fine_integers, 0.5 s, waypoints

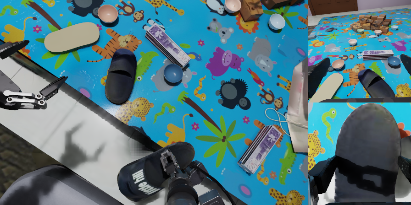R 403 -173 338, 40 8 -91, -33 -91 -23, 87. L 418 212 551, 95 -14 -28, -15 -99 -1, 100. Camera 367 -6 931, 25 -2 -97, 54 -83 16
40287,-17280,33767,-28671,5704,-5820,8680,41790,21226,55109,24432,-2025,18327,10040

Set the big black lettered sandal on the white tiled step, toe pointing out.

33826,-15647,29788,-28966,3917,-6292,4644,41790,21226,55109,24432,-2025,18327,10040
